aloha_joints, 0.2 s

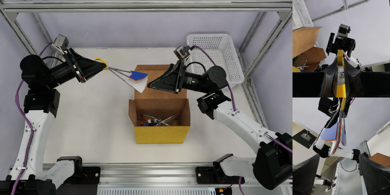R joints 28 72 50 42 -54 73, 219 -15 394, 11 97 21, 57 11 -82, 81. L joints 2 59 62 5 59 -78, 265 149 438, 54 -84 5, -28 -12 95, 8. Camera -167 1 954, 51 1 -86, 0 -100 -1
[0.029, 1.023, 1.074, 0.081, 1.029, -1.370, 0.09, 0.482, 1.264, 0.879, 0.735, -0.949, 1.271, 0.96]

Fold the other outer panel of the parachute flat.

[0.029, 1.023, 1.074, 0.081, 1.029, -1.370, 0.00, 0.478, 1.237, 0.863, 0.689, -0.896, 1.423, 1.00]
